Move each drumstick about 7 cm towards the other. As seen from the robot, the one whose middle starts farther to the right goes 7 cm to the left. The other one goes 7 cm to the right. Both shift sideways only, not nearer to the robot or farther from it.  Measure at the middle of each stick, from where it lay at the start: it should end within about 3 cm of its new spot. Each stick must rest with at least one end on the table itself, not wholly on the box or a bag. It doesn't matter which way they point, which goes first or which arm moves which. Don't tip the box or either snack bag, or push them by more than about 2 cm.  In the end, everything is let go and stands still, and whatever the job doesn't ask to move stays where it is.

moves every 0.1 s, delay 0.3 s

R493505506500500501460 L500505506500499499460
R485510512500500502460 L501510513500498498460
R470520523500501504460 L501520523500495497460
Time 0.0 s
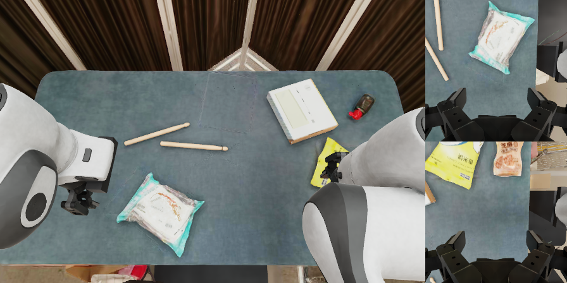C568 R559645272502600498496498400085e552559156 L436644281499600497493497400085e427558164

R457530533500501505473 L501529531500493495472
R447540541499502506488 L502539539499491493488
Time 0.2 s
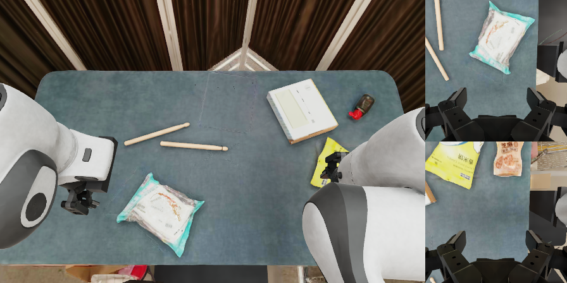C568 R559645273502600498496498400075e552559156 L437644281499600498493498400076e427558165

R442545545498502507500 L502545544498490492500
R441547547497503507500 L502547548497489492500
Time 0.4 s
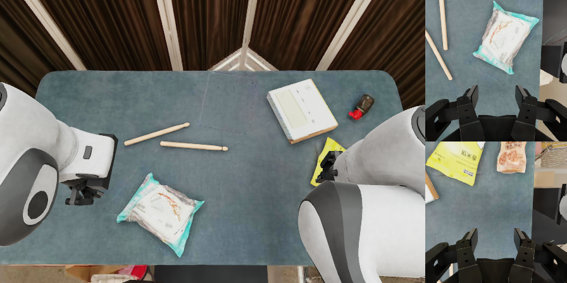C568 R556646275500600500497500400047e552558158 L437645284500600500494500400048e427557166

R441546549497503507500 L502547550497489492500
R441544550497503508500 L502546553498489492500
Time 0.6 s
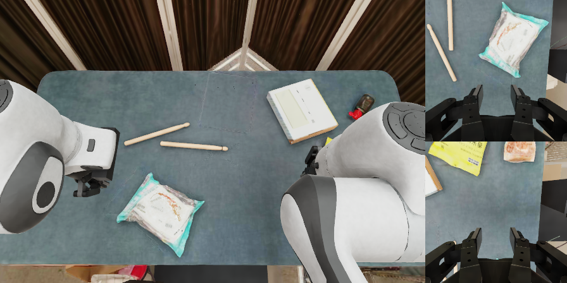C568 R549651281497600502497502400040e553555164 L437650289503600502497502400040e427555172

R440543551497503508500 L502545554498489492500
R440543551497503508500 L502545554498489492500
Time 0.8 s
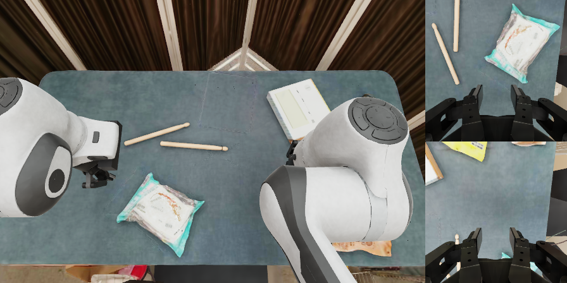C568 R540657287494600502496502400040e553553173 L437656295507600502501502400040e427553181

R440544551498503508500 L502545554499490492500
R440544551498503508500 L502545554499490492500
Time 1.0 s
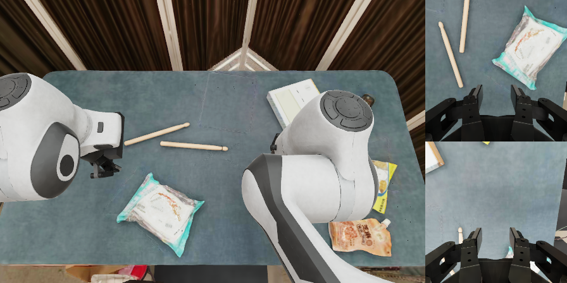C568 R532662293490599502496502400040e552551184 L438662302510599503507502400040e428551191

R440545550498503507500 L503546554499491492500
R439545550498503507500 L503546553500492492500
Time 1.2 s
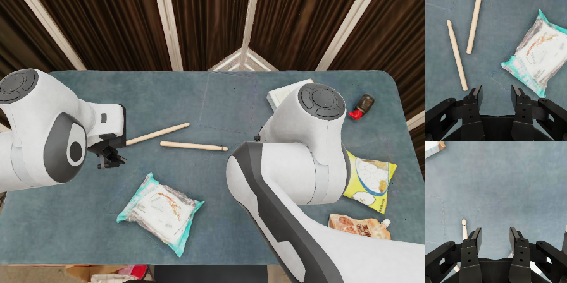C568 R524668300486599502495501400040e551551195 L438667309514599504513502401040e428550201

R438545550499503508500 L503546553500493493500
R440544549499504508500 L502544550500493493500
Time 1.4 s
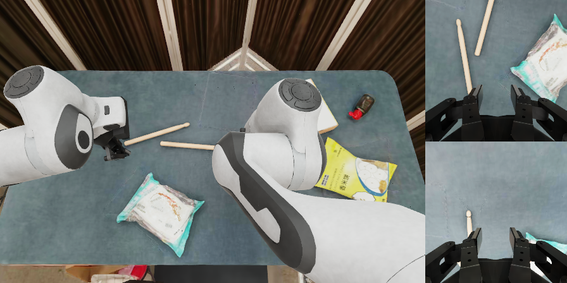C568 R516673307483599502495501400040e549552206 L438673316517598505519502402040e429551211

R442543548499504508500 L502542548500494494500
R451537541499503507500 L501536542500495494500
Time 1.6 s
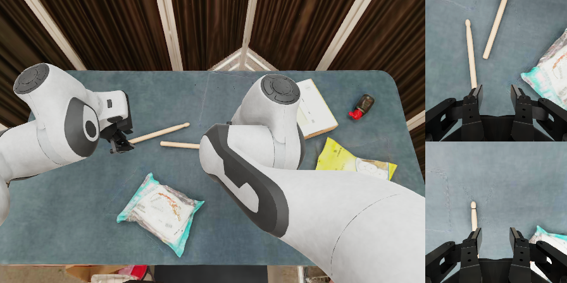C568 R508679313480598502494501400040e547554216 L439679323521598506524501403040e429553220

R459530535499503506500 L501530536501496495500
R473520524499503504500 L500521525501497496500
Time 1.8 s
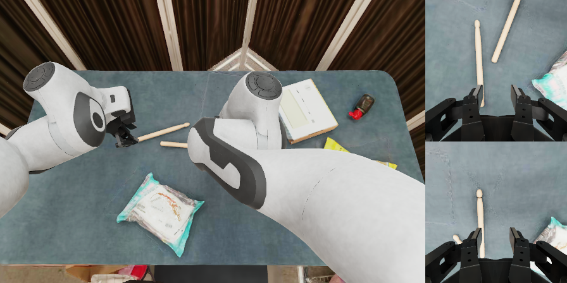C568 R500684319476597503494501400040e545558225 L439684329523597507528500404040e430556228

R483512515499503503500 L500513516
R490505508499503502500 L500507509
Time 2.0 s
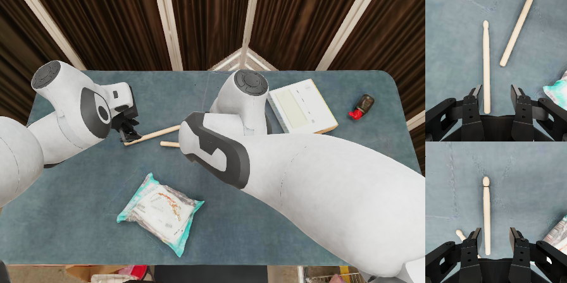C568 R493689325474596503493501400040e543562233 L440689334525596508531500405040e431559235

R493502504 L500504505
R494502502 L500504504
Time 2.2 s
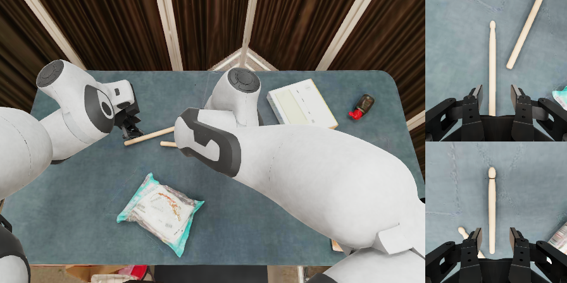C568 R490692328472596502493500400040e541565237 L440692338526596508532499405040e431561239

R494503500 L500504503
R495503500 L500504503
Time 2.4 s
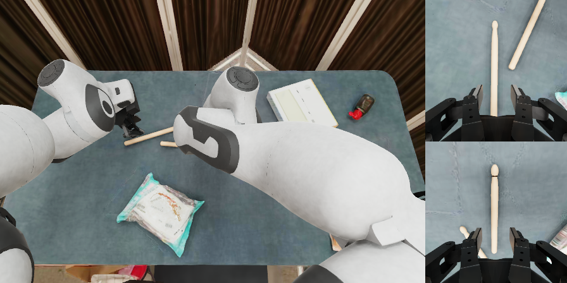C568 R489693329472596502493500400040e541566238 L440692338526596509533499406040e431561240

R496503500 L501504502
R498503501 L501504502
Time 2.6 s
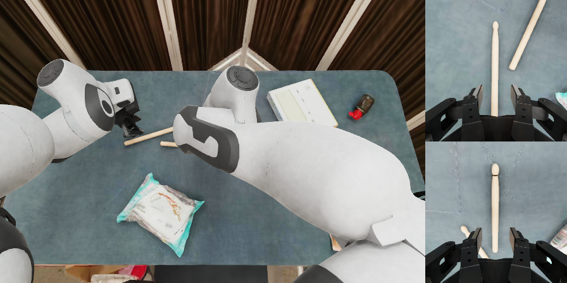C568 R489693330471596503492500400040e541566238 L440692339527596509533500406040e431561240

R499502502 L501503502
R500502502 L501501501
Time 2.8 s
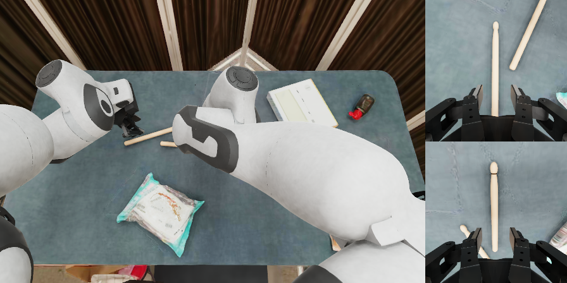C568 R488693329471596502491500400040e541566238 L439692339528596509533500406040e430562241

hold
hold
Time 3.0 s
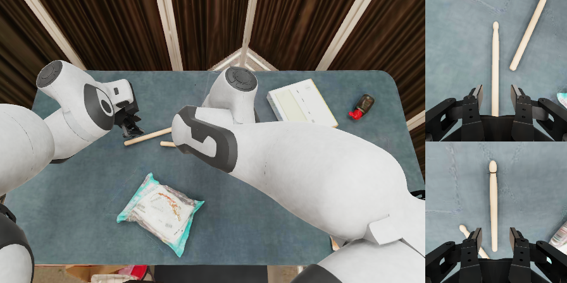C568 R488693329471596502491499400040e541566239 L440693339528596509533499405040e430562241

hold
hold
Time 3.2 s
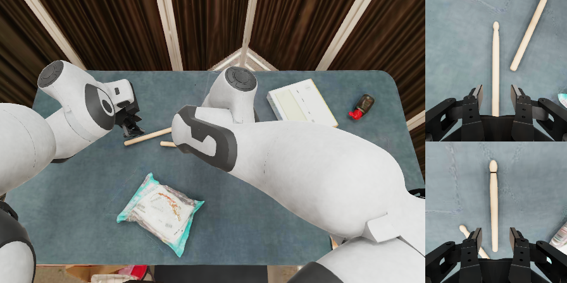C568 R488694330471596502490499400040e541567239 L440693339528596509532499405040e430562242

hold
R503514500500500498500 L500514500499500502500
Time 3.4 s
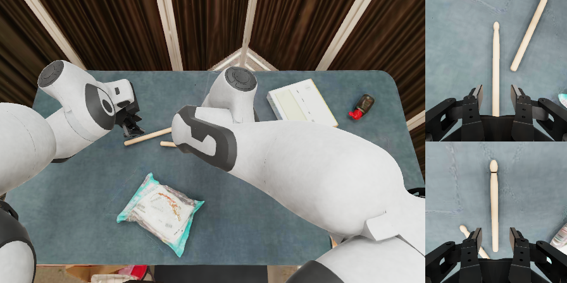C568 R488694330471596502490499400040e541567239 L440693340528596509532499405040e430562242

R505529500500500497500 L500529500499500503500
R505529500500499496500 L500530500499500504500
R506537500500499496500 L500538500498501504500
R507536501500499495500 L501537501498501503500
R507534502500498495500 L501535502499501503500
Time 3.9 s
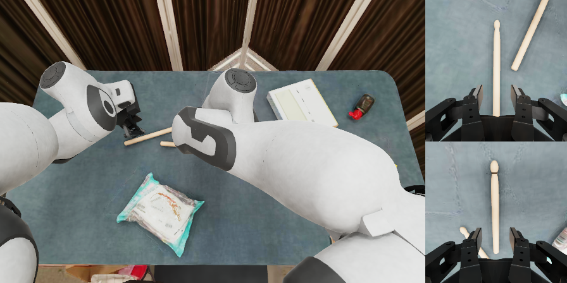C568 R488696330471596502490499401040e540568241 L440696340527596509533500405040e431563243

R507527503501498495500 L501528504
R505522504501498496500 L502523504
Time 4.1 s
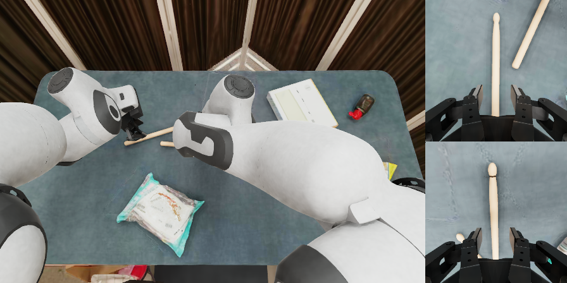C568 R488702329472596502489499401040e540570243 L439701339526596508533499406040e431565246

R504518504501498497500 L502519504
R504515503501498497500 L502515503
